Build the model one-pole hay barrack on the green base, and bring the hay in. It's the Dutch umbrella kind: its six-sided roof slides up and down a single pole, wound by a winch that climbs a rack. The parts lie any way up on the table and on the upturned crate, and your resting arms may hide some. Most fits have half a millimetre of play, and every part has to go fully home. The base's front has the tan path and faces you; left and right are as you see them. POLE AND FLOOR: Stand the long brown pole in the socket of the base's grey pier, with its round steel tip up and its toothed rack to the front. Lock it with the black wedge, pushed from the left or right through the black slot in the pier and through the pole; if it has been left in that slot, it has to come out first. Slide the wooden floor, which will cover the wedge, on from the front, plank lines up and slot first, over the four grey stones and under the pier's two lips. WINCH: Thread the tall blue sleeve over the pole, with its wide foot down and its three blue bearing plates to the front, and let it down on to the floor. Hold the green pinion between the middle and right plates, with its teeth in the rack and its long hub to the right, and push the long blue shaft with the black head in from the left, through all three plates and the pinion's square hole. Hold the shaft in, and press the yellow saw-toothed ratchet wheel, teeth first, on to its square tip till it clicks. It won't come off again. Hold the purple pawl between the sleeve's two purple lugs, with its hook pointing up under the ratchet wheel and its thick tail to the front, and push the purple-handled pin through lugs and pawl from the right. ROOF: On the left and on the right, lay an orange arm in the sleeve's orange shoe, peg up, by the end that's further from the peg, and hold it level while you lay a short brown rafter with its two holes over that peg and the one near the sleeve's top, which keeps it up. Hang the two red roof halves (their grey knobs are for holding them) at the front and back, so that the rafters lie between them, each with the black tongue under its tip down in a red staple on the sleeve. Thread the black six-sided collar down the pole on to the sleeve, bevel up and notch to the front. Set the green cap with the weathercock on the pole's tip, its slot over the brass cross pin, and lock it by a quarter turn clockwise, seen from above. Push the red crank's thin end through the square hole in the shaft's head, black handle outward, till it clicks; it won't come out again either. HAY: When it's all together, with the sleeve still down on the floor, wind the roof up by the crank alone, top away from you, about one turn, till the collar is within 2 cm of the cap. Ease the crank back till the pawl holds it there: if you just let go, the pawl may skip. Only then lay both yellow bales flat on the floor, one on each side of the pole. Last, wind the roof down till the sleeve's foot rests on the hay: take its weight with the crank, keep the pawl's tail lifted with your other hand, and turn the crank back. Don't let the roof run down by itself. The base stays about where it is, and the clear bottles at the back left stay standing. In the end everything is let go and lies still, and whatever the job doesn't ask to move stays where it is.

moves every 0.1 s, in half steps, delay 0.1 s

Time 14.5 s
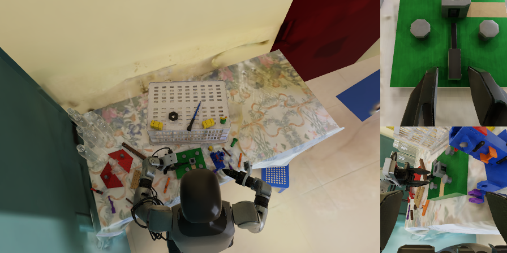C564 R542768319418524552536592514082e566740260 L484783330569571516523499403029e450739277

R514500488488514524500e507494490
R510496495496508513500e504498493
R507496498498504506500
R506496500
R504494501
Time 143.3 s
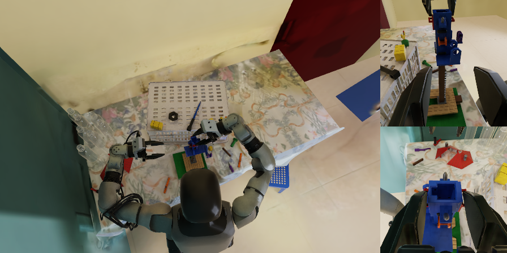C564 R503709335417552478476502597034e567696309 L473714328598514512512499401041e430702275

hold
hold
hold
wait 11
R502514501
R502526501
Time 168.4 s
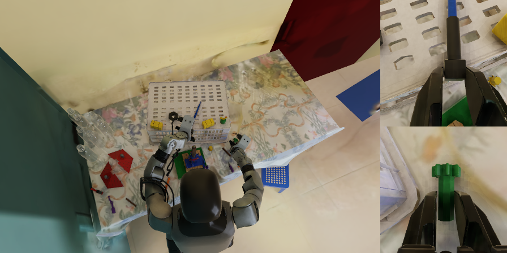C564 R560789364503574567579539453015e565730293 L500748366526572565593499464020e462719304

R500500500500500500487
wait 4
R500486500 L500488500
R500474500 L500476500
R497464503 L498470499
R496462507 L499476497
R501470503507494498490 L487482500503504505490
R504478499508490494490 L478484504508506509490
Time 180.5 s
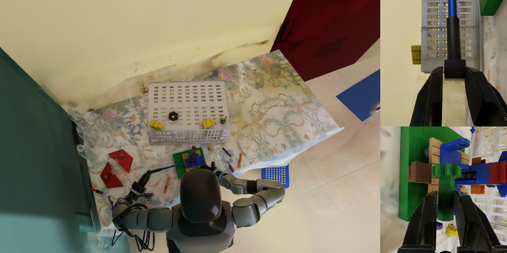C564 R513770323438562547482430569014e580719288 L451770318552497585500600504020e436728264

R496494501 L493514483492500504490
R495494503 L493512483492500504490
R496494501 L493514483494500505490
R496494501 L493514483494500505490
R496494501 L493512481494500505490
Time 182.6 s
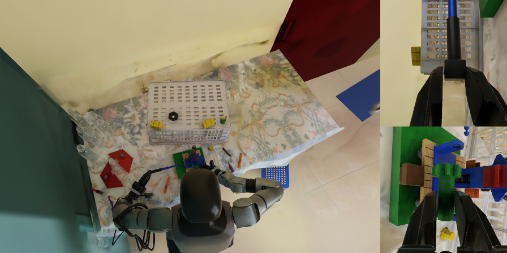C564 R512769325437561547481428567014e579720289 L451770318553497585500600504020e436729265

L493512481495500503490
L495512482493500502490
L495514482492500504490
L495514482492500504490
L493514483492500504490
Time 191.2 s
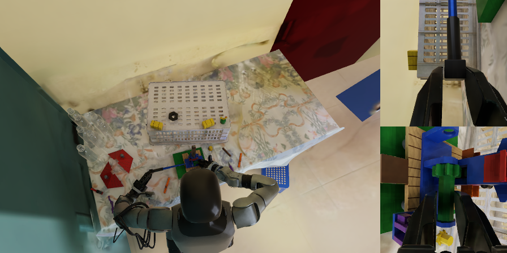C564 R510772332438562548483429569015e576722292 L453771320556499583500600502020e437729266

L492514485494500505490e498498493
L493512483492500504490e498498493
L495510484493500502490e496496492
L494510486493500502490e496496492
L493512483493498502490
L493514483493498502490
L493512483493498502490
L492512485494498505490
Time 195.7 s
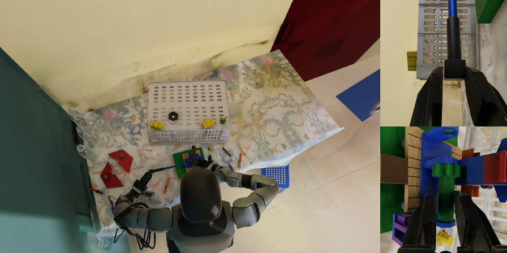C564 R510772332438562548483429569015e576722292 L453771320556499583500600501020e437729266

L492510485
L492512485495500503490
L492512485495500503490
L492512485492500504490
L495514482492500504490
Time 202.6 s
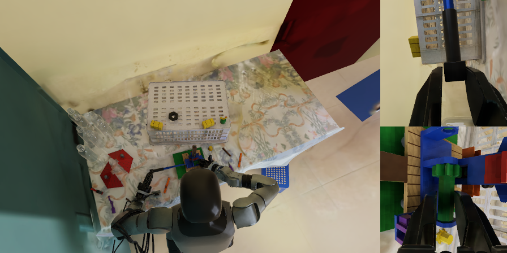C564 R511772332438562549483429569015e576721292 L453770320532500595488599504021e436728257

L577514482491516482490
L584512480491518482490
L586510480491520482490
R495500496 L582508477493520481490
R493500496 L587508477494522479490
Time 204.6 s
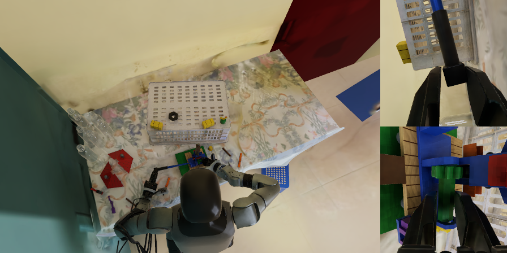C564 R515773335443564552483429568014e576721292 L458774323525507597481598497024e438731257

R474496482496492507490 L608488475501530471490
R472496481496492507490 L500500500500500500490
R472494483498492508490 L500500500500500500490
R472494483498492508490 L500502492500502494490
R476496484498492508490 L491508489
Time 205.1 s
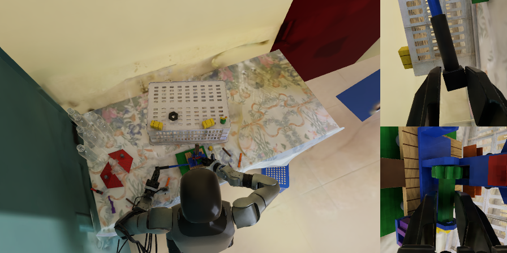C564 R514773335443563552483429568014e576721292 L461772325527504596485599500023e438731257

R476496482496492507490 L488512486
R476496482496492507490 L494512486495500503490
R476496482496492507490 L496510486495500503490
R476496484498492508490 L496512486495500503490
R476496484498492508490 L496512486
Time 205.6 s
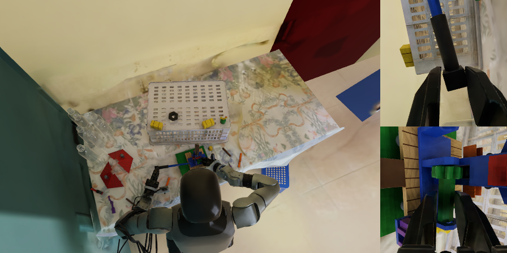C564 R514773335443563552483429568014e576721292 L460772325527504596485599501023e438731258

R476496482498492508490 L498512487
R476496482496492507490 L497512484
R476496482496492507490 L497512484495500503490
R476496482496492507490 L497512484494500498490
R476496482498492508490 L494512486494500494490
R476496482498492508490 L494512486492498491490
R476496482496492507490 L492512485494498492490
R476496482496492507490 L492512485494498492490
R476496482496492507490 L492512485495500490490
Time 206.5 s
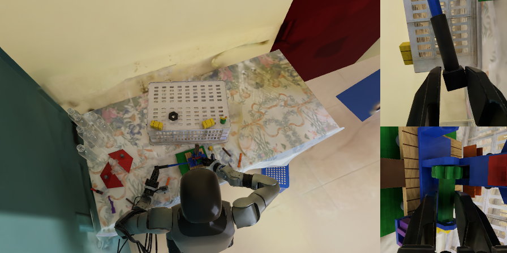C564 R514773335443563552483429568014e576721292 L460772325527503596491600500023e438731258

R476496482498492508490 L494512486495500490490
R476496484498492508490 L494512486495498490490
R476496482496492507490 L494512486495498490490
R476496482496492507490 L492512485495498490490
R472496481496492505490 L492512485495498490490
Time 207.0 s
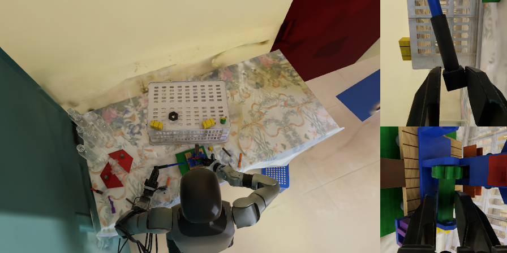C564 R514773335443563552483429568014e576721292 L459772325527500596500600500023e439732258

R469494480498492506490 L494512486493498489490
R467492479498492506490 L493512487493500489490
R463492478498490508490 L493512487494500492490
R460492475498490508490 L490512484494498492490
R458490474498490508490 L491512482494498492490
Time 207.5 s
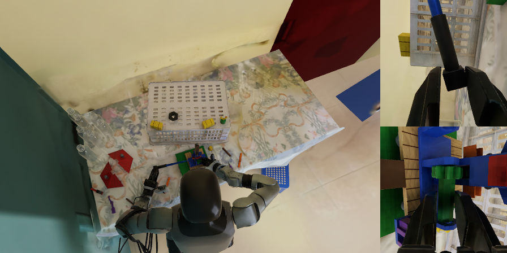C564 R514773335444564553483429568015e576721292 L459772325527499596507600499023e439732258

R454490473497488510490 L484512476495494496490
R452490473497486510490 L477514472493492502490
R452490473496486511490 L476512470494492505490
R453490471496486511490 L477510472494494505490
R454490471496486511490 L479510473496494505490
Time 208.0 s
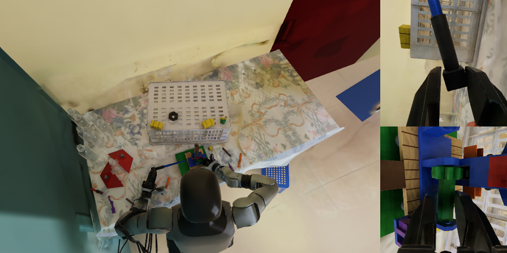C564 R514773335446565554483429568015e575722293 L455772323523499597508600499023e438731257

R454490471496486511490 L480510471494494506490
R454490471496486511490 L482510471494494506490
R454490471496486511490 L483510474494494506490
R454490471496484513490 L484510476496494505490
R454490471496484513490 L484510476494496505490
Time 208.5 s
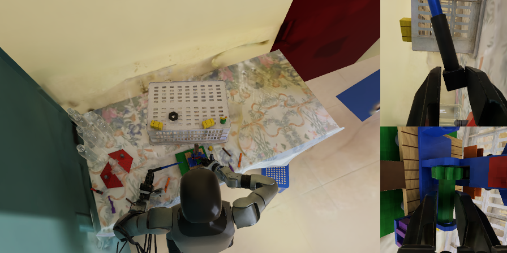C564 R514773335447565554483429568014e575722293 L452772321519500598505600499023e438730255

R454490471496484513490 L487512475494496505490
R454490471496484513490 L487512475494496505490
R454490471496484513490 L487512475494496505490
R454490471496484513490 L490512478495496503490
R455490469495486511490 L490510478494496505490
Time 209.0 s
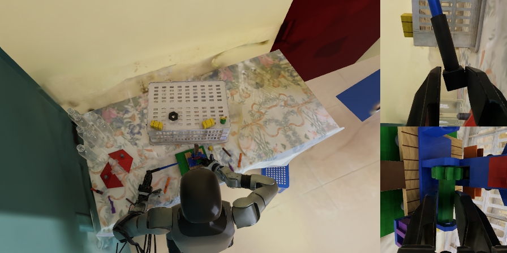C564 R514773335446565554483429568014e575722293 L450771320517499599503600500023e437729255

R455490469495486511490 L489512476494496505490
R456490472496486511490 L489512476492496504490
R454490471496484513490 L487512475492496504490
R454490471496484513490 L487512475494496505490
R455490469496484513490 L489510476494498505490
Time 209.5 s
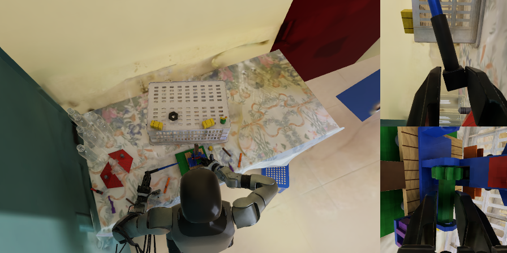C564 R514773335447565554483429568014e575722293 L449771318515500599501600500023e437729254

R457490470496484513490 L487510475494496505490
R456490472496484513490 L489514476492498504490
R455490469496484513490 L493512481493498502490
R455490469496484513490 L495512482493500502490
R457490470496486513490 L494512479493500502490
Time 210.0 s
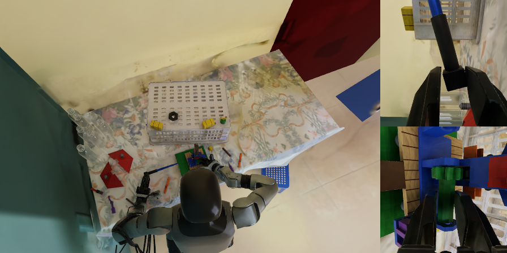C564 R514773335446565554483429568014e575722293 L448771317514500599500600500023e437729253

R456490472496486513490 L495512482493500502490
R455490469496484513490 L495512482493500502490
R455490469496484513490 L495512482493498502490
R454490471496484513490 L496514480493498502490
R456490472496486513490 L495514482493500502490
R457490470496486511490 L498514480493500502490
R456490472496486511490 L498514480493500502490
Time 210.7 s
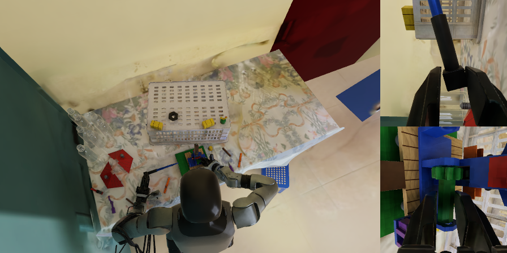C564 R514773335446565554483429568014e575722293 L447771318513500599500600500023e437728253

R455490469496484513490 L496514480493500502490
R455490469494484513490 L498514480493500502490
R455490469494484513490 L498514480493500502490
R500500500500500500490 L500500500500500500490
R500500500
R495500496 L499504496
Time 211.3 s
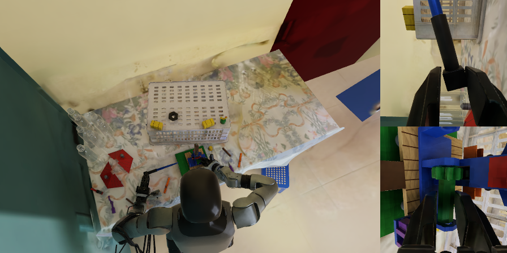C564 R514773335446565554483429568015e575722293 L448770319514497599500600503023e437729254

R495500496 L498512485
R495500496 L498512485494500500490
R495500496 L498512485494500500490
R495500496498500499490 L503514484494498506490
R495500494 L506516481492498512490
R495500494499500497490 L510516480493498517490
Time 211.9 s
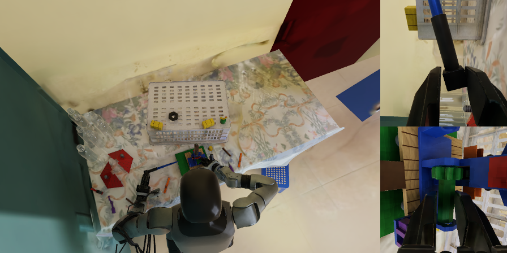C564 R514773335447565554483429568015e575722293 L448770320512497599499600503023e437729254

R495498496499500496490 L515516479492500519490
R495498496 L515518478490500520490
R495498494499500496490 L518520476490500520490
R495498494499502496490 L518520476490500518490
R495498494 L516520476490500518490
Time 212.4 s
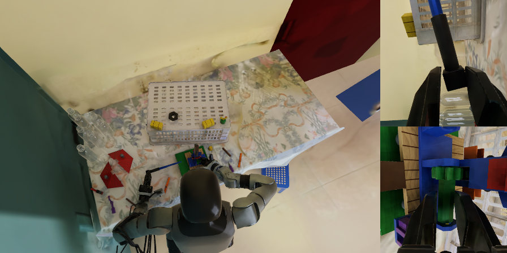C564 R514773334450567555482430569015e574722294 L451770319511500599486599501023e438729253

R495500496 L512518476492500512490
R495498496501498498490 L512518476492500512490
R495498496 L513518477490500512490
R495498496501500498490 L513516477490500512490
R495498496501500498490 L515516478491502510490
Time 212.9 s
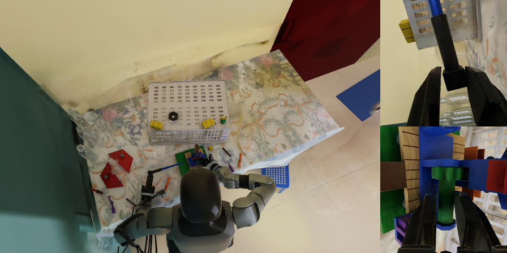C564 R514773334452568555481431570015e573722294 L452771319509503600478598499023e439730252

R495498496 L515516478493502510490
R495498496501498498490 L515518478493502510490
R495498496 L513516479493502508490
R495498496501498498490 L515516479492502506490
R495498496 L514514481493502502490
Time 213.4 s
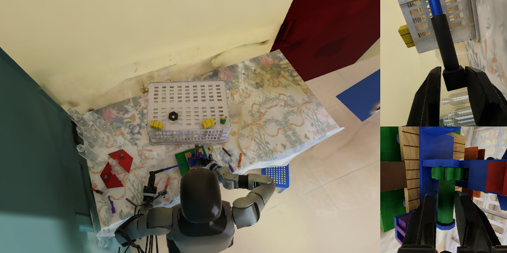C564 R514772334454569555481431570015e573723294 L454772318508504600472596498023e439731251

R495498496501500498490 L516514482493502502490
R495498496 L516514482493502502490
R495498496 L516512482493502502490
R494498498501498498490 L512510483494502500490
R494498498499500496490 L510510482494504500490
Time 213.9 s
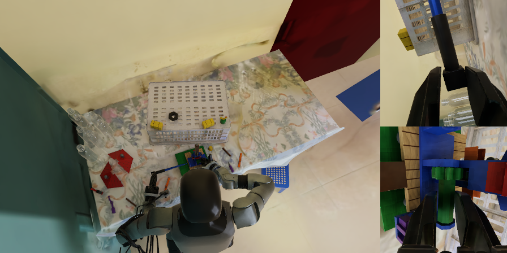C564 R514772334456570556481432571015e572723295 L456772318507505600472596497023e440732251

R495498496 L508512481494504500490
R495498496 L506512481494504500490
R494498498 L505512483495502503490
R494498498 L505512483495502503490
R494498498 L505512483495502503490
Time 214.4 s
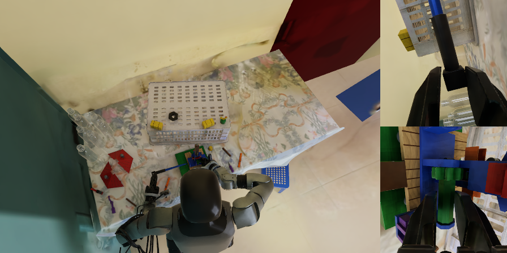C564 R514772334458571556480433571015e571723295 L456772318507505600473596497023e440732251

R494498498 L504514480493504502490
R495498496 L504512480493504502490
R495498496 L506514481493502502490
R494498498 L506514481493502502490
R494498498 L506512481496502501490
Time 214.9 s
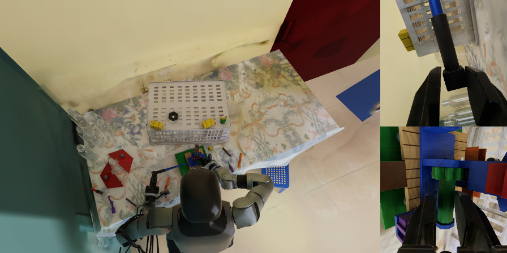C564 R514772334458571556480432571015e571723295 L456772318507505600472596497023e440732251

R495498496 L506512481496504501490
R495498496 L506512481496504501490
R494498498 L503512482493502502490
R494498498 L503512482493502502490
R494498498 L503512482493502502490
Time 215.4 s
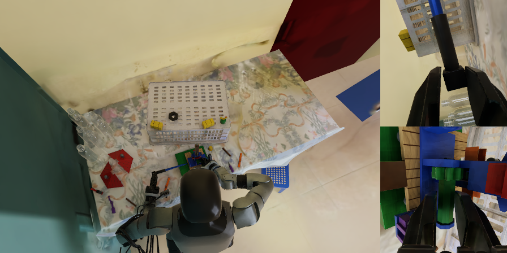C564 R514772334458571556480433571015e571723295 L457772318508505600472596497023e440732251

R494498498 L503512482495502503490
R495498496 L503512482496502501490
R495498496 L505512483496504501490
R494498498 L507512485495506503490
R494498498 L506510487495506503490
R495498496 L506512487495506503490
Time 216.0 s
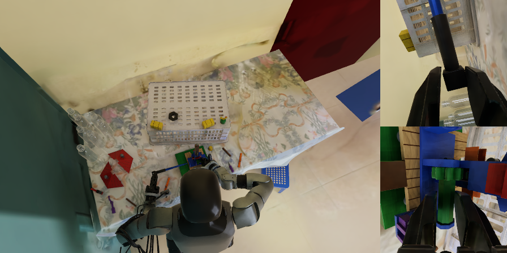C564 R514772334458571556480432571015e571723295 L457772319509504600473596498023e440732252

R495498496 L509514486493506502490
R494498498 L510514486493506502490
R494498498 L513514485493504502490
R495498496 L515512484495504503490
R495498496 L515512484495502503490
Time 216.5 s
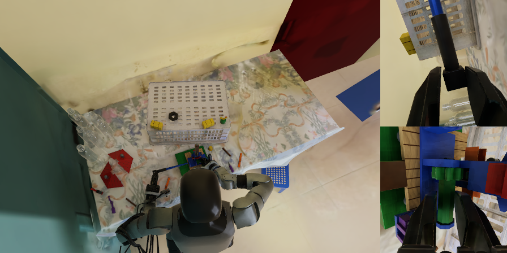C564 R514772334458571556480432571015e571723295 L458772320510505599472596498023e440733252

R495498496 L514512483496504501490
R494498498 L513512485496502501490
R494498498 L515512484494504500490
R494498498 L515512484493502502490
R494498498 L513512485493502502490
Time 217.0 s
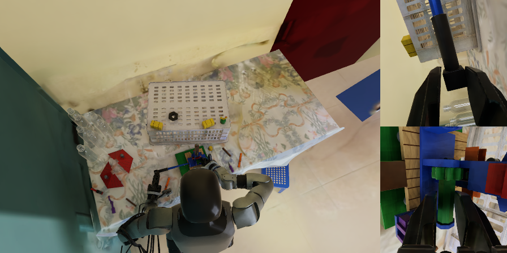C564 R514772334458571556480432571015e571723295 L460772320510505599472596498023e441733252

R494498498 L509510484495502503490
R494498498 L505512483495504503490
R497498497 L505512483495502503490
R494498498 L505512483493502502490
R494498498 L503514482493502502490
R497498497 L503514482493502502490
